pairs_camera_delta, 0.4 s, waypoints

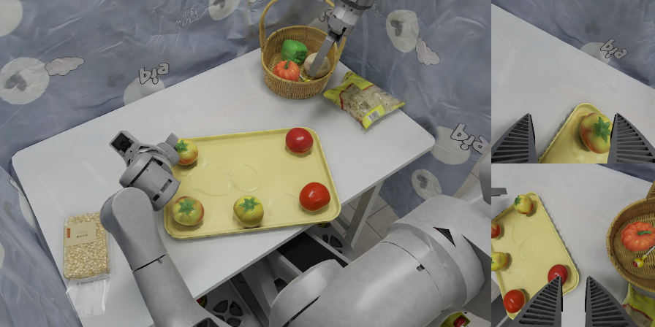R 173 -240 1062, -33 67 66, 36 -56 75, 37. L -216 -17 1039, -17 -14 98, 66 -75 1, 119. Camera 906, 0 -60 -80

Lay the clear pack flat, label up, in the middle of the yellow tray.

R: position x=-4 y=-7 z=-4 rotation rx=+0.5 ry=-0.4 rz=+0.4 grip=+1 | L: position x=-48 y=-18 z=+18 rotation rx=-11.2 ry=+5.9 rz=+12.5 grip=+1
